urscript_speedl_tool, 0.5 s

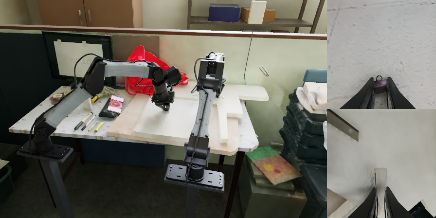R 302 565 1133, 25 93 28, 63 -37 68, 12. L 18 566 990, 20 91 38, 96 -10 -26, 19. Camera 630, 0 50 86, 100 -1 0

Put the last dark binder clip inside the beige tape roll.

speedl(in_tool([0.000, 0.000, 0.000, 0.00, 0.00, 0.00]), a=5) # right
rq_move(238) # right
speedl(in_tool([0.006, 0.006, -0.010, -0.02, 0.01, 0.00]), a=5) # left
rq_move(221) # left
